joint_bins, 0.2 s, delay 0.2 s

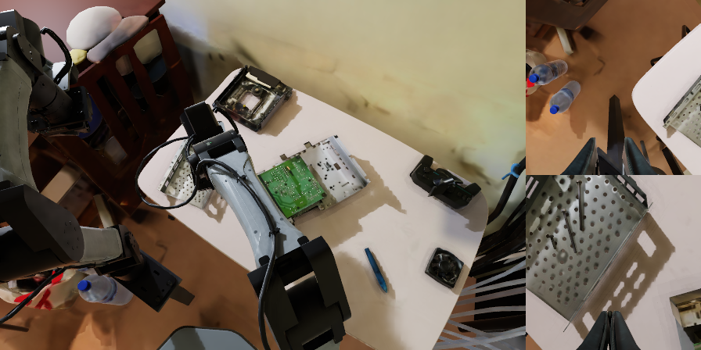R joints 60 126 107 -52 1 12, 256 192 93, 18 29 -94, 74 -67 -6, 4. L joints 51 76 77 -81 1 3, 155 431 211, 13 14 -98, 74 -68 0, 18. Camera 34 -71 789, 36 23 -90, 54 -84 0

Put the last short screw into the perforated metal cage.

134 136 128 137 128 123 0 128 128 128 128 128 128 48
